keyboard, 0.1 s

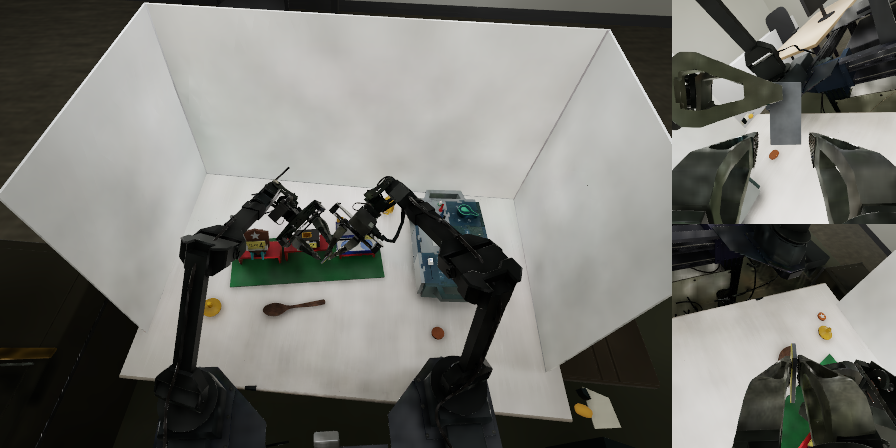R -10 780 456, -68 54 -49, -72 -37 58, 5. L -26 812 488, 64 17 -75, -70 54 -47, 42. Camera 1059, 0 82 57, 100 -1 0

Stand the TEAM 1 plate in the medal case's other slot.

R> x5 L> a2 r1 w2
